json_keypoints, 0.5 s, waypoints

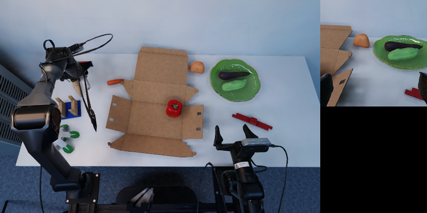R 181 -288 166, 97 4 -25, 4 -100 0, 100. L 443 331 106, 22 4 -98, -48 88 -7, 27. Camera -2 -2 863, 36 -2 -93, -1 -100 2
{"right": {"points": [64.4, -292.2, 195.8, 178.3, -228.0, 165.9, 182.8, -347.7, 166.0]}, "left": {"points": [417.1, 326.2, 223.2, 431.9, 351.7, 104.6, 454.2, 310.9, 107.8]}}

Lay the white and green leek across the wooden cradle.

{"right": {"points": [64.4, -292.2, 195.9, 178.3, -228.1, 166.0, 182.8, -347.8, 166.2]}, "left": {"points": [362.1, 367.6, 236.1, 369.7, 386.7, 117.4, 389.1, 380.5, 119.4]}}
